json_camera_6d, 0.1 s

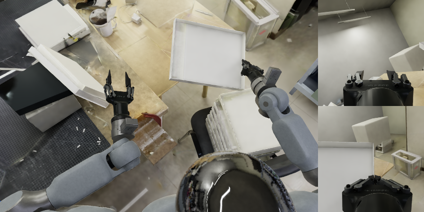R 368 -198 1144, -9 -62 78, 97 13 22, 2. L -148 -119 946, -13 -92 38, 88 7 46, 60. Camera 1115, 0 -48 -88
{"right": {"position": [0.368, -0.198, 1.144], "rotation": [0.234, -0.775, -0.587, 0.968, 0.128, 0.217], "gripper": 0.002}, "left": {"position": [-0.148, -0.119, 0.946], "rotation": [0.450, -0.392, -0.802, 0.884, 0.070, 0.462], "gripper": 0.060}}

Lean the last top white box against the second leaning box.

{"right": {"position": [0.340, -0.219, 1.133], "rotation": [0.210, -0.784, -0.584, 0.972, 0.102, 0.212], "gripper": 0.000}, "left": {"position": [-0.122, -0.107, 0.948], "rotation": [0.521, -0.332, -0.787, 0.852, 0.147, 0.503], "gripper": 0.061}}
